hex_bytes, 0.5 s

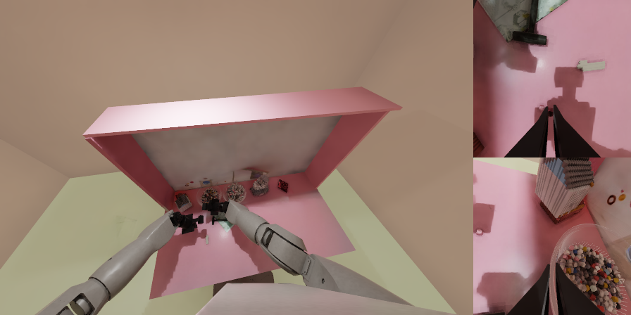R -215 938 353, -79 57 22, 2 -33 94, 7. L -267 935 226, 32 95 5, 17 0 -99, 7. Base. Camera 1003, 0 75 66, 100 0 0

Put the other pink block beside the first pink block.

800800800800800800FA877A7EA9738058007F7FBB800800800
